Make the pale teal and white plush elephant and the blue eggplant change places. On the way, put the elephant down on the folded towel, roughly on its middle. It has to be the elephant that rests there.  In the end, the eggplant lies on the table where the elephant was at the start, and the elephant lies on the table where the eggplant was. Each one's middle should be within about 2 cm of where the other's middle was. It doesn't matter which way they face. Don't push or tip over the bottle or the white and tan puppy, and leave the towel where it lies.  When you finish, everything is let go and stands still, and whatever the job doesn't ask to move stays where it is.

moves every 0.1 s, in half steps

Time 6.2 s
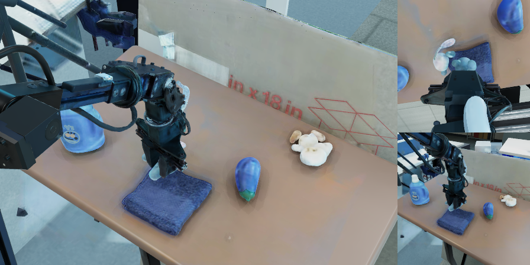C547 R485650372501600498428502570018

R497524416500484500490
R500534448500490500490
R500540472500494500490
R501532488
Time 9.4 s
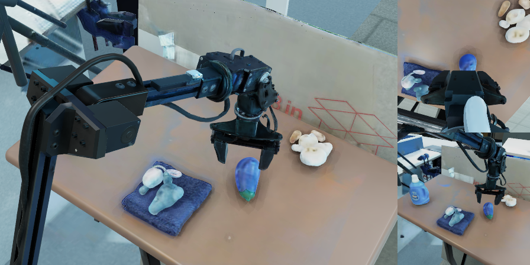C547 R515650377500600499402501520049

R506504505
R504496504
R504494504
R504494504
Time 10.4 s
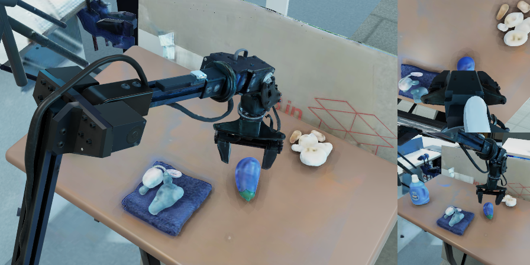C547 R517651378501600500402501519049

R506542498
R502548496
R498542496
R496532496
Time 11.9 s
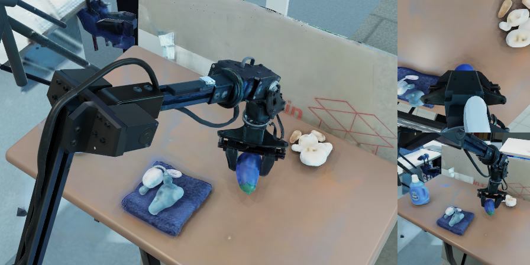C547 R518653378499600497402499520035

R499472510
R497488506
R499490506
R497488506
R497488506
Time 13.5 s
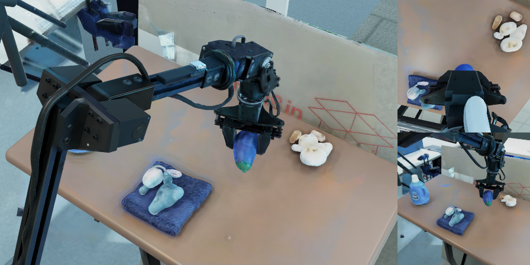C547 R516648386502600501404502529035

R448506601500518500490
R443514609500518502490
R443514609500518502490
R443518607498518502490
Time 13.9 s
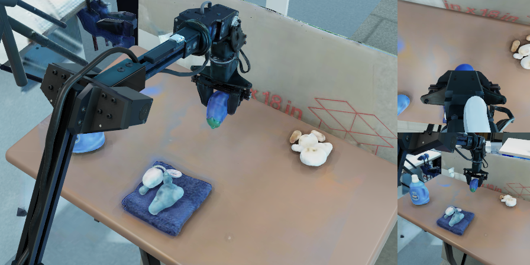C547 R506647407503600502411501545034

R443522607498518500504
R450540595498516500490
R455556582498514500493
R470572549496512500494
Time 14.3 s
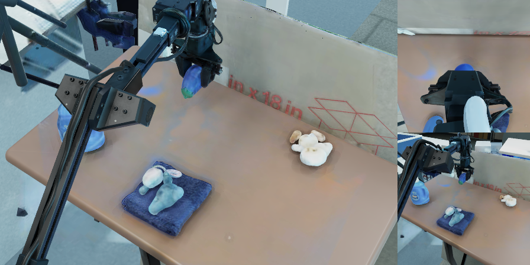C547 R496651425503600503418500557034

R486580523496510500493
R499558506
R504540500
R506522499500500498517
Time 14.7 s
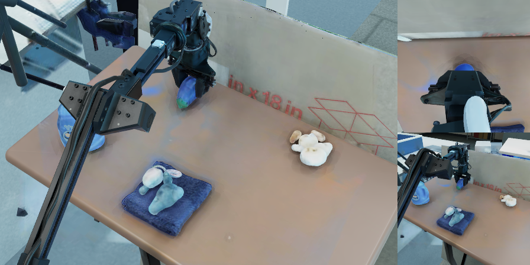C547 R495659428503600503420500560037

R504518498500500500517
R502518498498500500510
R502514498
R502512498
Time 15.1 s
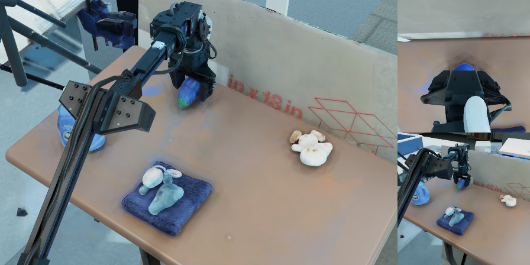C547 R495660428503600503420500560049

R504512498
R504508498
R502508498
R502506498
R502504498
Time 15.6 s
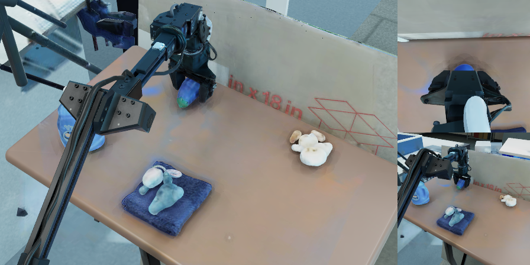C547 R495661428503600503420501560049

hold
hold
hold
hold
R502482504
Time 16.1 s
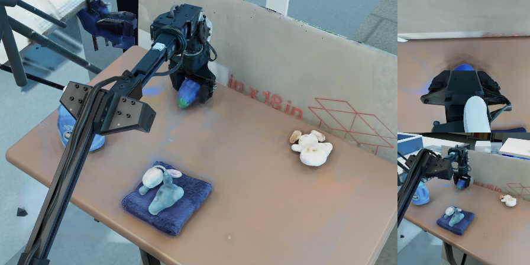C547 R495661428503600502420501560049

R505462508
R502442506
R502430502
R499444488
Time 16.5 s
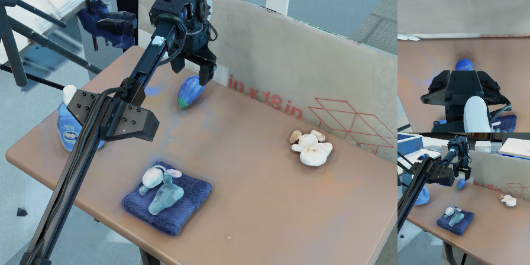C547 R495651428503600502419501559049

R496460474
R488474435
R484458403502502500500
R482460381
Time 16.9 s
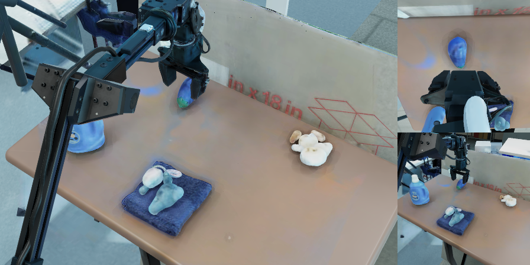C547 R491649415501600499420501560049

R486470377502504500500
R490480376502506500500
R488482381
R488484381502504500500
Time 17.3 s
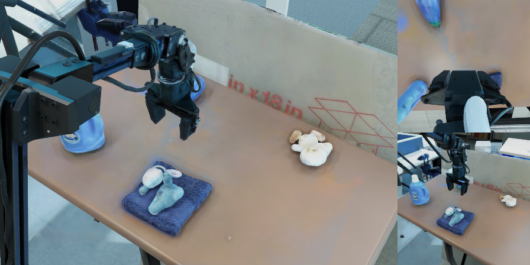C547 R488648390501600499421501561049

R488484381502506500500
R488488385
R489492391502504500500
R493500418
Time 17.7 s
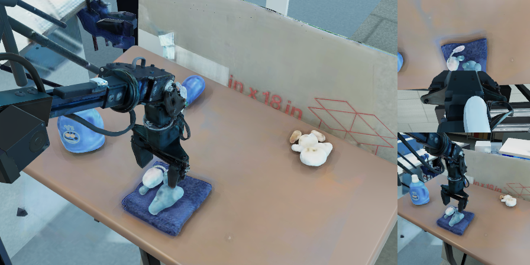C547 R484648368499600498422501562049

R497506444504506498500
R500504472
R501498488
R502496498
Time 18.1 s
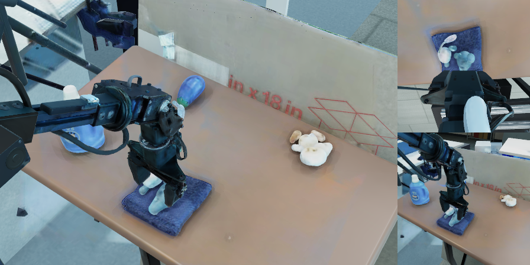C547 R484649363500600498423501564049

R502496498
R504496498
hold
hold
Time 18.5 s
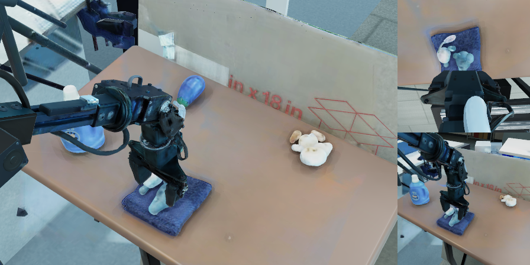C547 R484648363500600499423501564049

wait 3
R500514500498498500500
R500530502
R500540500
R498544498
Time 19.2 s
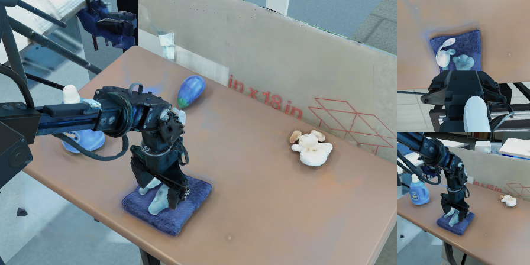C547 R485652363502600502423501563049

R498540496
R498530498
R498518498498498502460
R498510498498498502460
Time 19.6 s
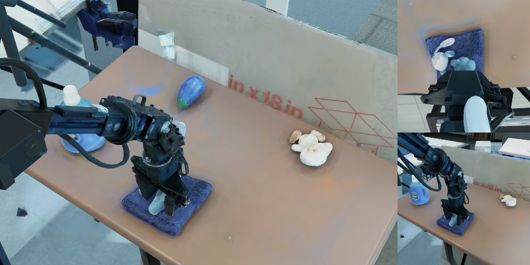C547 R485657363502600501422501562027

R498506498498500502475
R498506498498500502492
R498504500498500502492
R498504500498500502492
R502486502
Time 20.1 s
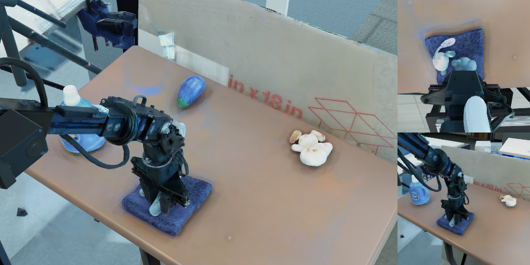C547 R485657363502600500422501562018

R504466506
R509446507
R519430512
R515450511
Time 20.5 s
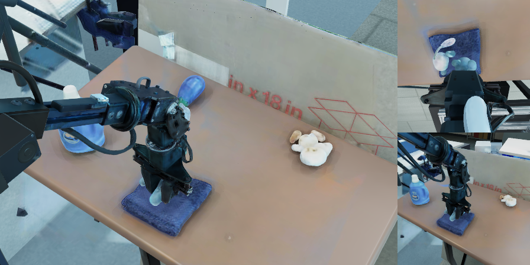C547 R486650363499600497422501562018

R509478507
R502490502
R502490502
R502490502
R502490502
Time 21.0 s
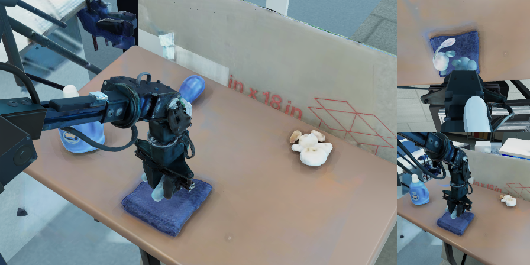C547 R486648363499600498422501562018

R502494504
hold
hold
hold
R520498502
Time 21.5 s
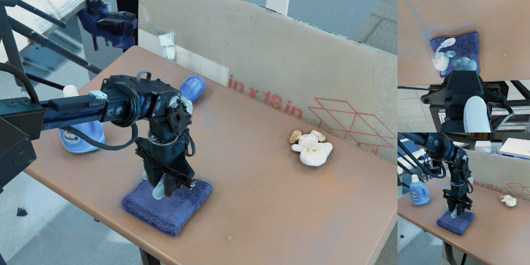C547 R487647364500600499421501562018

R545498506
R573504510
R589510509
R593524508496506502490
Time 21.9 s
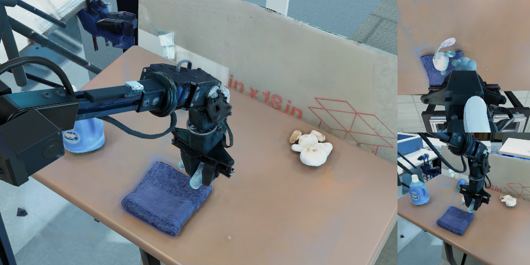C547 R502645367503600501421502561018

R589532507496506502490
R565552505
R546566502
R524566502
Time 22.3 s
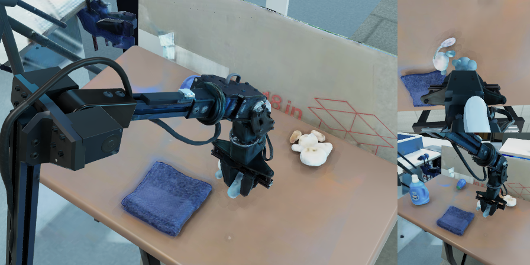C547 R514654368501600499422502562018

R510560499
R502544500
R498532498
R498524498500500502533
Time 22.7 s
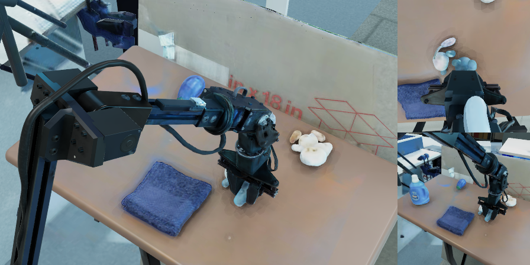C547 R516659369503600500422502562023

R496518498500500502533
R496514496500502502522
R496514498
R496514498
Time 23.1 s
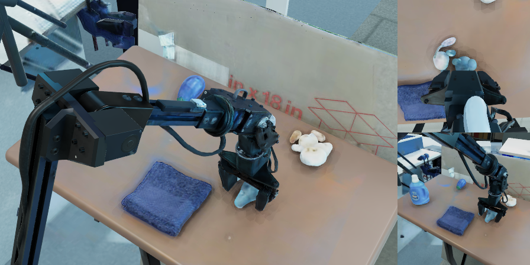C547 R516660369503600500422502562049

R496514498
R498508498
R498506498
hold
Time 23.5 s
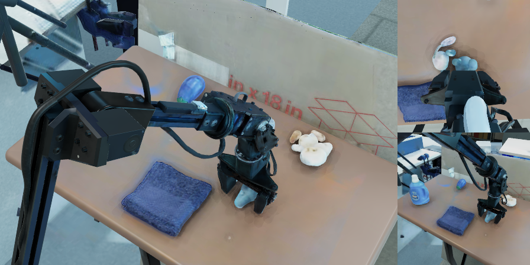C547 R516661369502600500422502562049

hold
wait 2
R502482502
R506464505
R504436504
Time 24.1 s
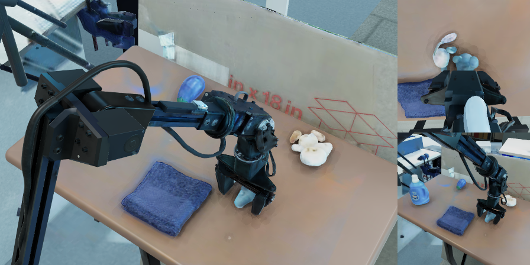C547 R515660368499600497422501562049

R504414504
R500408496
R497414490
R499448490
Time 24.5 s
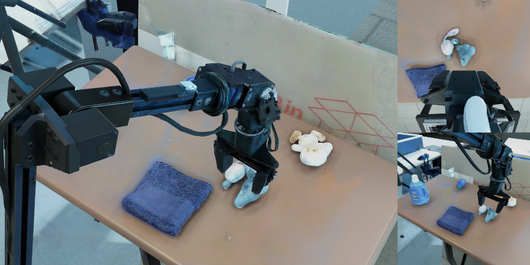C547 R514646367499600498422500562049

R504474498
R504486500
R502488500
R502488500
R502488500
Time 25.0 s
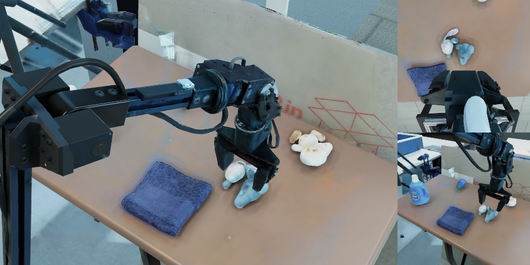C547 R514644367499600498422500562049

R502490500
R502496500
hold
hold
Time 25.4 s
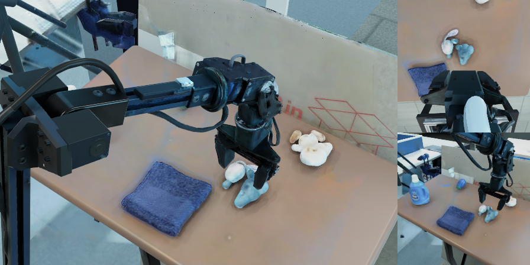C547 R514644367500600499422501562049

hold
hold
hold
hold
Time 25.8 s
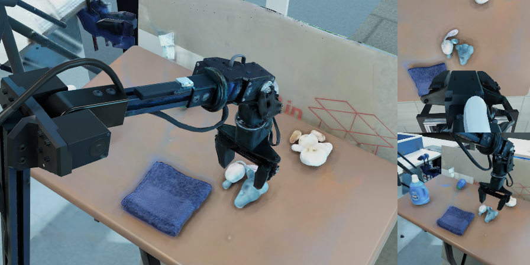C547 R514644367500600499422501562049

hold
hold
hold
hold
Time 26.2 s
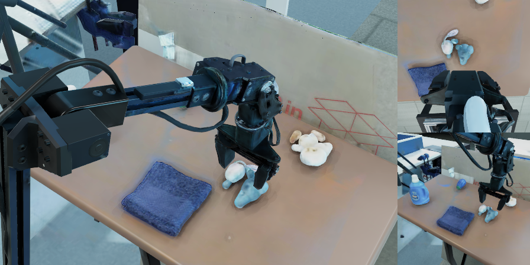C547 R514644367500600499422501562049

hold
hold
hold
hold
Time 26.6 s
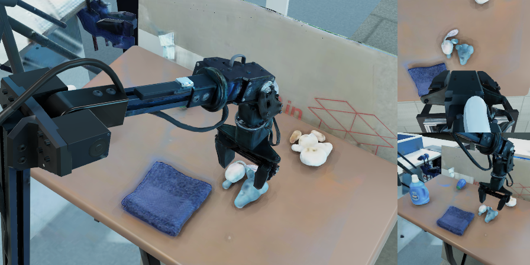C547 R514644367500600499422501562049

done
